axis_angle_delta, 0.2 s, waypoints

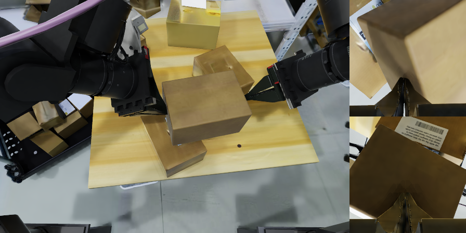R 276 -143 193, 20 48 -86, -82 -39 -41, 0. L 245 25 201, 35 -55 -76, -7 -83 56, 0. Camera 57 -1 548, 44 1 -90, 1 -100 0

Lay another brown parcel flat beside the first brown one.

right position: 1.7 -2.8 1.6; rotation: 0.67 -0.22 0.71 10.1
left position: 0.9 -6.9 1.2; rotation: -0.46 0.05 0.88 8.8
